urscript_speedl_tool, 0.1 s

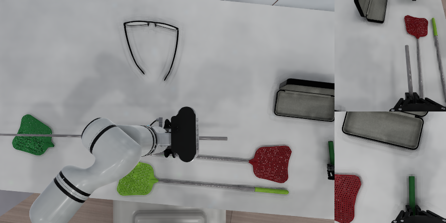R 436 849 -197, -1 100 1, 99 1 12, 11. L 10 773 -106, 35 93 -11, -1 -11 -99, 9. Camera 860, -2 100 -5, 100 2 0

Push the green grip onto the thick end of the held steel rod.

speedl(in_tool([-0.003, -0.002, -0.043, 0.00, 0.00, 0.00]), a=5) # right
rq_move(255) # right
speedl(in_tool([0.000, 0.000, 0.000, 0.00, 0.00, 0.00]), a=5) # left
rq_move(255) # left
